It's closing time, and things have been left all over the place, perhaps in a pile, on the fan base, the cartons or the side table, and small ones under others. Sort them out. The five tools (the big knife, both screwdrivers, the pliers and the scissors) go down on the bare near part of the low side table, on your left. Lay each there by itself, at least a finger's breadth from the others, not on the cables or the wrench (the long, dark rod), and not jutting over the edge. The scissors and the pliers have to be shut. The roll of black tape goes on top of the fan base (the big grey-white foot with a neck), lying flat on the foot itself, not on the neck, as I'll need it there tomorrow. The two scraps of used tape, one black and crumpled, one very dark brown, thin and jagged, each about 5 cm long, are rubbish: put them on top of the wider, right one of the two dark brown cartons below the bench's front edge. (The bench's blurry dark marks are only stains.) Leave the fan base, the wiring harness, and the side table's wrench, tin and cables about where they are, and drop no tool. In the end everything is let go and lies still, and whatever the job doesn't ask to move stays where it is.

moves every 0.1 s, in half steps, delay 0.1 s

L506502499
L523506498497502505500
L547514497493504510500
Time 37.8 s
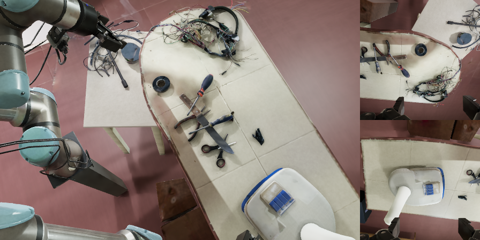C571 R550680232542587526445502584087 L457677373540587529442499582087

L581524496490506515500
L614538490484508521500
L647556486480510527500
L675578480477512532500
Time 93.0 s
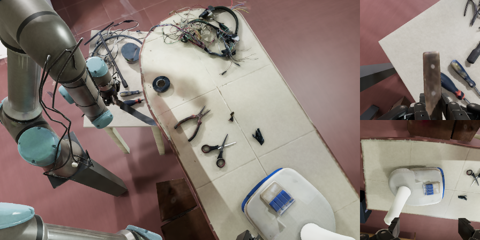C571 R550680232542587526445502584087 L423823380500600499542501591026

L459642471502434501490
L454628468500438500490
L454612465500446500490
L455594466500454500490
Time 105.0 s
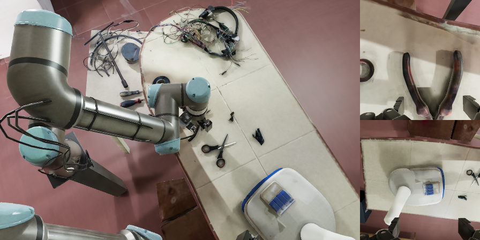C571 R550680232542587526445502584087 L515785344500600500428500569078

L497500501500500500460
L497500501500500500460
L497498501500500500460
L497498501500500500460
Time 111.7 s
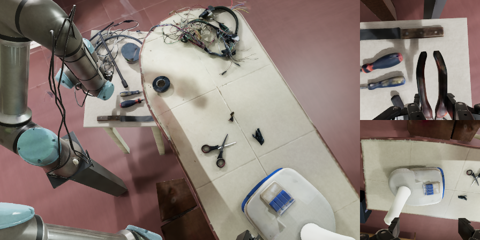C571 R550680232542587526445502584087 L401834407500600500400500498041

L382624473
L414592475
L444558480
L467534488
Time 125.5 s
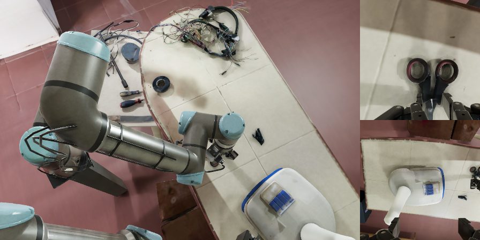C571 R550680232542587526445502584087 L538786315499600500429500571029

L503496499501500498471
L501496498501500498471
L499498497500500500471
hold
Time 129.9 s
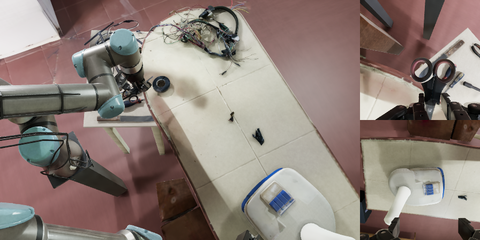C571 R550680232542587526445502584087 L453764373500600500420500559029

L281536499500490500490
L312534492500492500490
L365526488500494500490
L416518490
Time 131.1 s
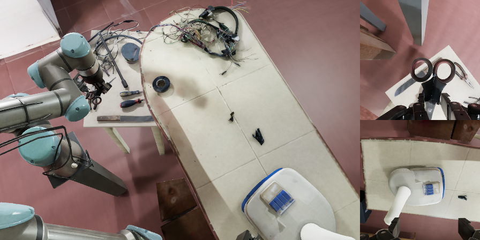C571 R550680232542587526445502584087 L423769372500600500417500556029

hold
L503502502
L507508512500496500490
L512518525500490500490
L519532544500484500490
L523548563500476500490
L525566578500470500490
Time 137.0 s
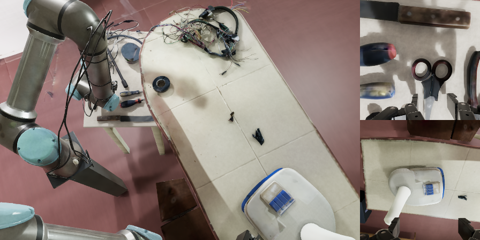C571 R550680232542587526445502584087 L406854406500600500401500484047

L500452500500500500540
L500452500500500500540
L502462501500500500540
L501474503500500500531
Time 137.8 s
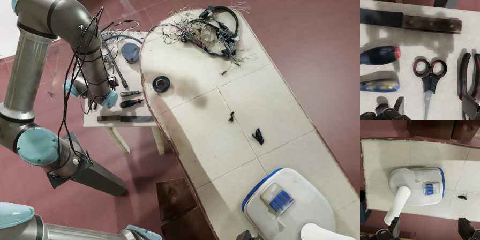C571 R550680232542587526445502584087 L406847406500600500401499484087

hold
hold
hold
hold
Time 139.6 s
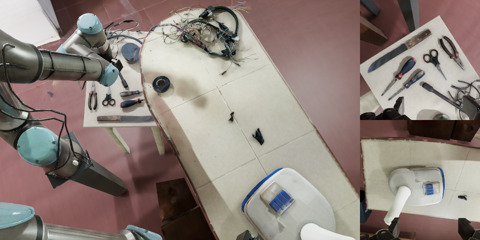C571 R550680232542587526445502584087 L423787407500600500417500556087

L497356436500556500500
L494396451500540500500
L494434465500526500500
L496462481500516500500
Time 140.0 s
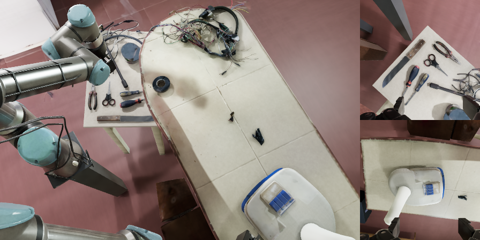C571 R550680232542587526445502584087 L423770399500600500431500572087

L498482489500508500500
L499492494
L499496497
hold
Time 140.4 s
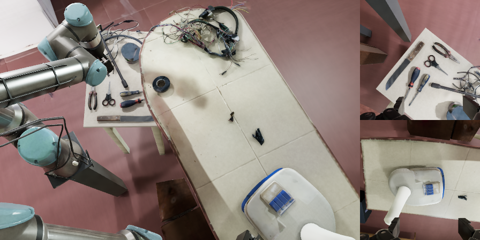C571 R550680232542587526445502584087 L422768398500600500433500574087

hold
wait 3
L525504502
L592510502
L682520492
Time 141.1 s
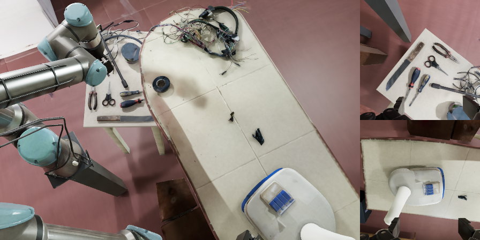C571 R550680232542587526445502584087 L424768398500600500434500575087

L770532470
L737530470
L769540439
L697530447
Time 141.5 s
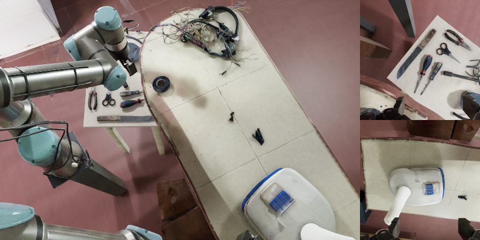C571 R550680232542587526445502584087 L452771396500600500434500575087

L704536428
L672532430
L629526445
L584518462
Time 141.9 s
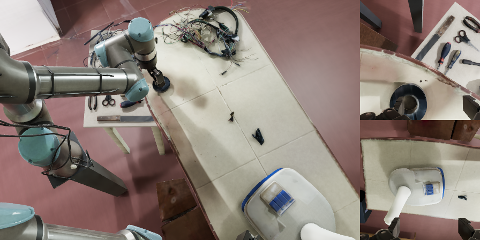C571 R550680232542587526445502584087 L474775388500600500434500575087

L547510478
L524504489
L512502496
L506500499
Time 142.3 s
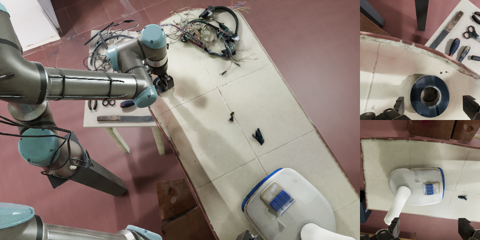C571 R550680232542587526445502584087 L480776385500600500434500575087

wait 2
L496500502
L496500502
L496500502
L496500502
hold
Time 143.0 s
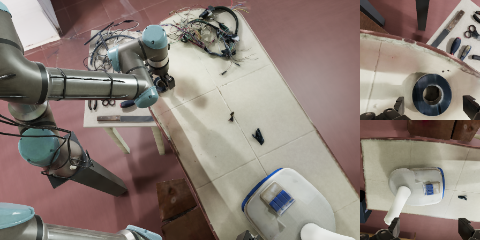C571 R550680232542587526445502584087 L481777385500600500433500575087

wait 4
L501512498
L501524498
L501526498
L500534500
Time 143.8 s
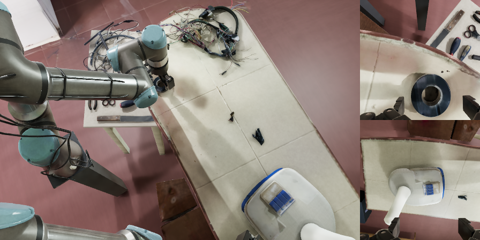C571 R550680232542587526445502584087 L480778385500600500433500575087

L500540500
L500544500
L500542500
L501536498
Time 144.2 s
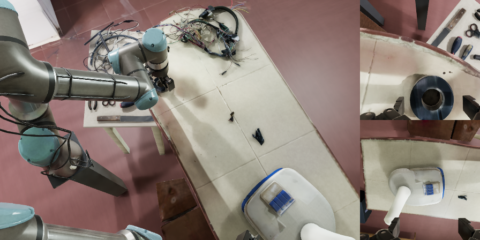C571 R550680232542587526445502584087 L480782385500600500433500575087

L501530498
L501522498
L500514500
L500510500500502500460
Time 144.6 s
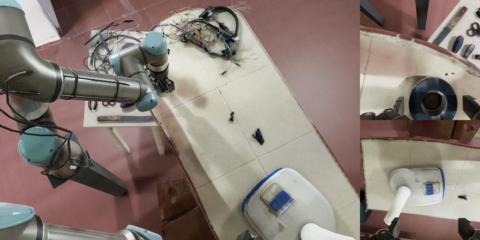C571 R550680232542587526445502584087 L480785385500600500433500575087

L500506500500502500460
L500504500500500500460
hold
L501502498499500502460
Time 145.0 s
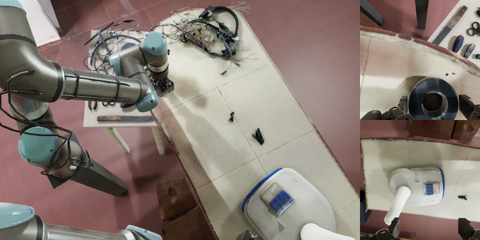C571 R550680232542587526445502584087 L480786385500600500434500575070

L501502498499500502460
L501502498499500502460
L500502500499500502460
hold
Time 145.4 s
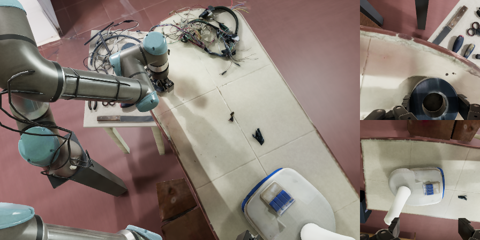C571 R550680232542587526445502584087 L480786385500600500434500575070

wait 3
L498490499
L498478499
L498466499
L503456499
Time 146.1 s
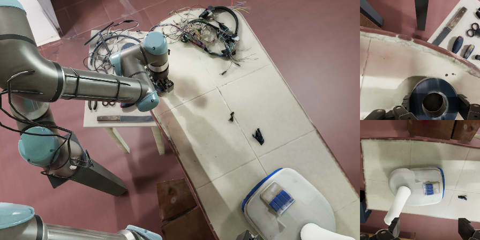C571 R550680232542587526445502584087 L480785385499600500434500575070

L504450501
L504448501
L504446501
L503450499
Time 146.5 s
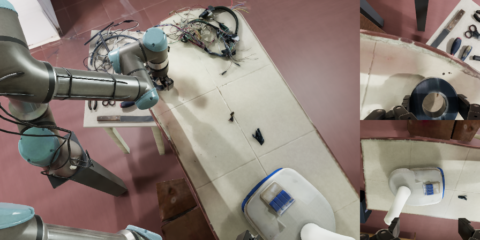C571 R550680232542587526445502584087 L480779385499600500434500575070

L503462499
L503474499
L503484499
L504490501
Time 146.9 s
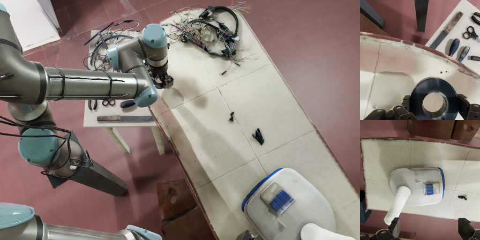C571 R550680232542587526445502584087 L480775385499600500434500575070

L504494501
L503496499
hold
hold
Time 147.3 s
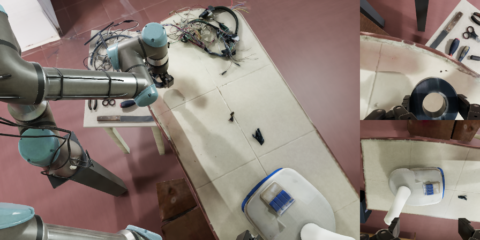C571 R550680232542587526445502584087 L480774385500600500434500575070

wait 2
L514500497
L553496484
L612488460
L681480424
L747470377
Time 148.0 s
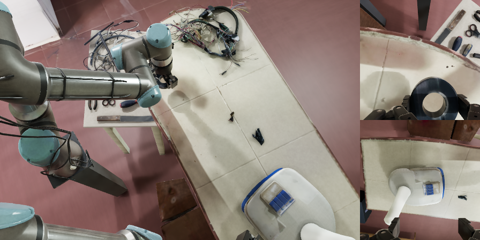C571 R550680232542587526445502584087 L489773382500600500434500575070

L710476391
L745472344
L681480376
L720476319
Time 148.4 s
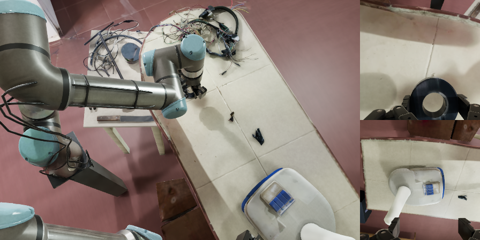C571 R550680232542587526445502584087 L517769367500600500434500575070

L666484355
L706480283
L654486326
L684482250
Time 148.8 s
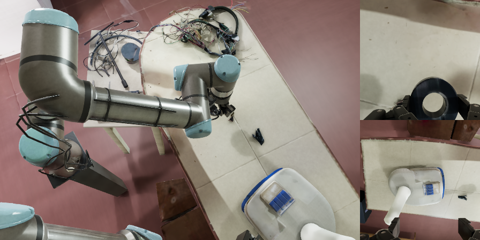C571 R550680232542587526445502584087 L540767346500600500434500575070

L636488302
L655486229
L614490288
L622490221
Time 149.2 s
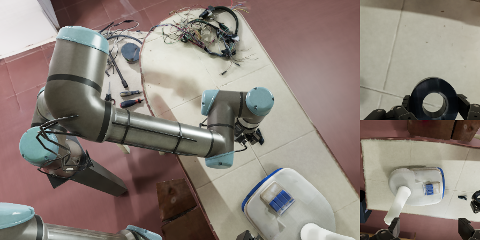C571 R550680232542587526445502584087 L559765319500600500434500575070

L586494284
L585492226
L558496290
L554496249
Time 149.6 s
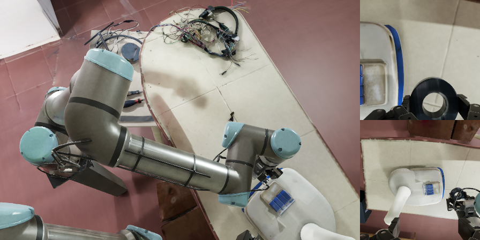C571 R550680232542587526445502584087 L570763289500600500434500575070

L542498234
L529500287
L517500298
L508502345
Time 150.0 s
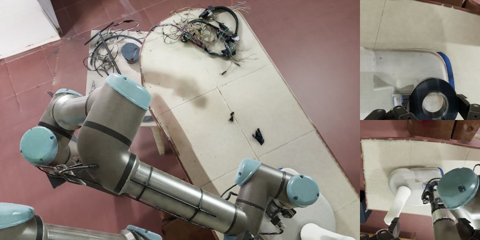C571 R550680232542587526445502584087 L575763261500600500434500575070

L503502392
L500502433
L500504464
L499504483
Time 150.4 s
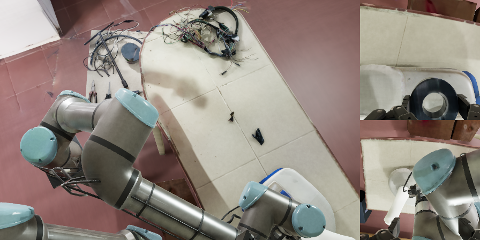C571 R550680232542587526445502584087 L576763248500600500434500575070

L500504493
L499504497
hold
hold
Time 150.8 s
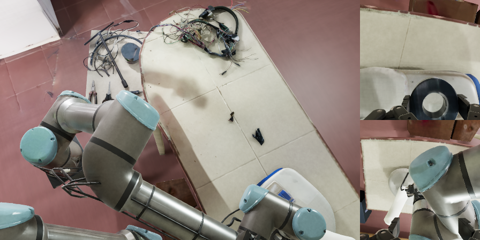C571 R550680232542587526445502584087 L576763247500600500434500575070

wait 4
L501512503
L501524503
L501536503
L499542502
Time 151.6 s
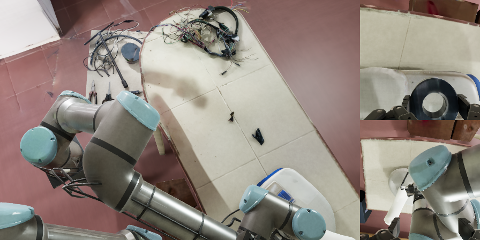C571 R550680232542587526445502584087 L576765247500600500434500575070

L499544502
L499534502
L499528502
L499524502
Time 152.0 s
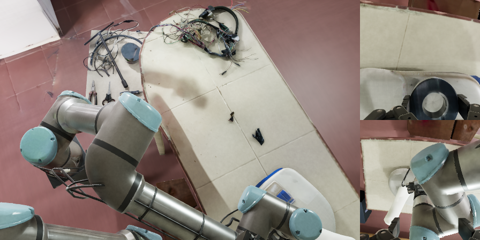C571 R550680232542587526445502584087 L576769247500600500434500575070

L499516502500498500517
L499512502500498500517
L499508502500498500517
L499504502500500500517
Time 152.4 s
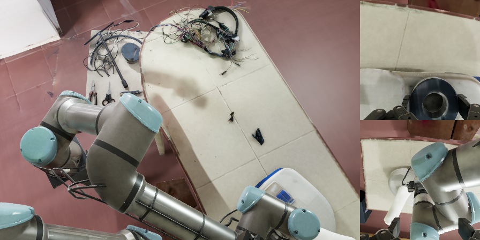C571 R550680232542587526445502584087 L576771247500600500433500575070

L499504502500500500517
hold
hold
hold
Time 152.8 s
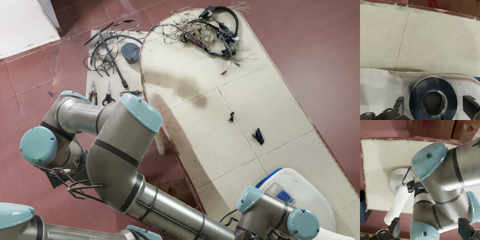C571 R550680232542587526445502584087 L576771247500600500433500575087

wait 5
L501486498
L500474500
L501462498
L503452499
L503446499
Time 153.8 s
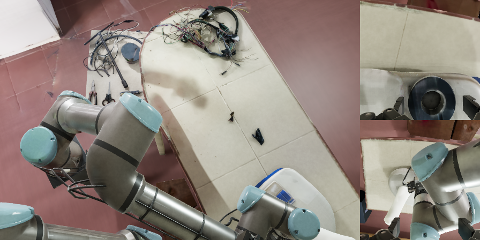C571 R550680232542587526445502584087 L575769248499600500433499575087

L503444499
L503450499
L503462499
L501474498
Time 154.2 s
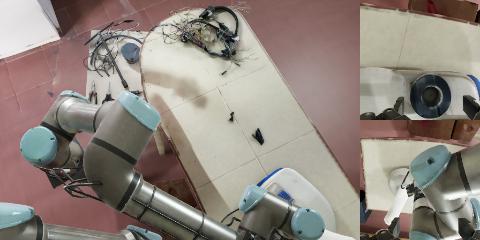C571 R550680232542587526445502584087 L576764248499600500433499575087

L501482498
L501488498
L501490498
L501492498
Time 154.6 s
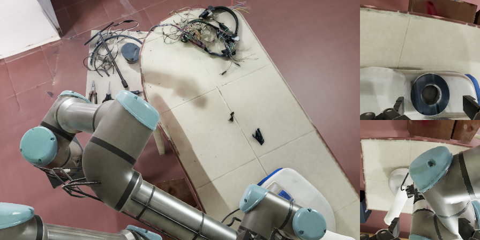C571 R550680232542587526445502584087 L575763248499600500433499575087

L501492498
L501494498
hold
hold
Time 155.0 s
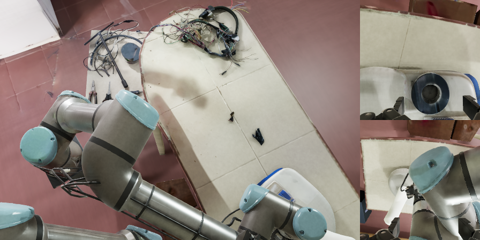C571 R550680232542587526445502584087 L576762248500600500433500575087

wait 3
L491500506500496500500
L470494521500484500500
L437486545500468500500
L399480570500450500500
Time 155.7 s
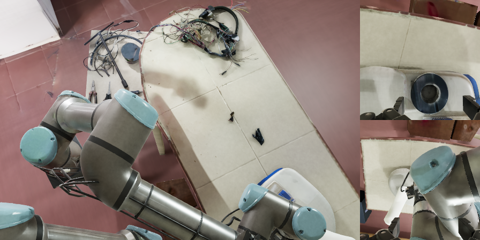C571 R550680232542587526445502584087 L574761249500600500431500572087

L365476594500436500500
L341478609500426500500
L329486613500424500500
L339492605500430500500
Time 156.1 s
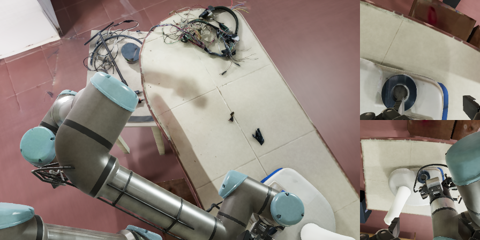C571 R550680232542587526445502584087 L558758259500600500414500551087

L368498586500444500500
L410502558500462500500
L445504536500478500500
L470504521502488501500
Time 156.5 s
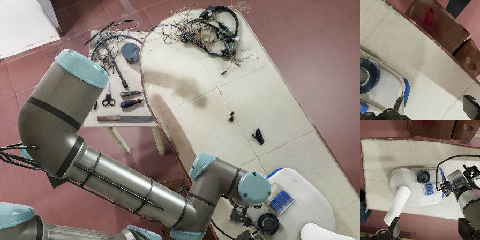C571 R550680232542587526445502584087 L543757268500600500405500531087

L485504512
L493502507
L497502505
L498502503
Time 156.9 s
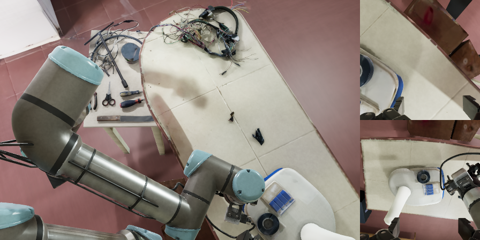C571 R550680232542587526445502584087 L541757270500600500404500529087

hold
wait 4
L520506520498492499500
L570522579498472499500
L631548666498442499500
